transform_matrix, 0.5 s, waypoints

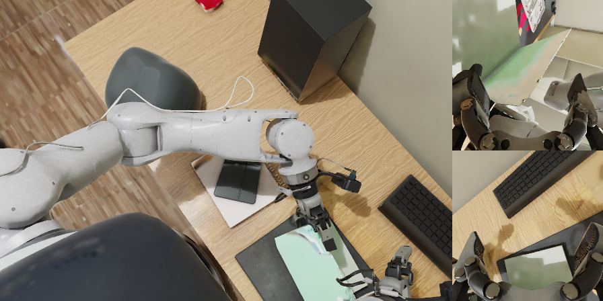R 481 -262 203, 78 -13 -62, -41 -85 -34, 120. L 395 -100 147, -22 -85 -48, -12 -47 88, 100. Camera 210 4 974, 16 21 -96, 80 -60 0
right matrix: 0.476 -0.413 0.776 0.481 -0.515 -0.847 -0.135 -0.262 0.713 -0.336 -0.616 0.203; gripper: 0.120
left matrix: 0.969 -0.121 -0.217 0.395 -0.249 -0.467 -0.849 -0.100 0.001 0.876 -0.482 0.147; gripper: 0.100

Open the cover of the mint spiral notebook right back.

right matrix: 0.476 -0.414 0.776 0.481 -0.516 -0.846 -0.135 -0.263 0.712 -0.336 -0.616 0.202; gripper: 0.121
left matrix: 0.963 -0.137 -0.231 0.323 -0.268 -0.448 -0.853 -0.090 0.013 0.883 -0.469 0.167
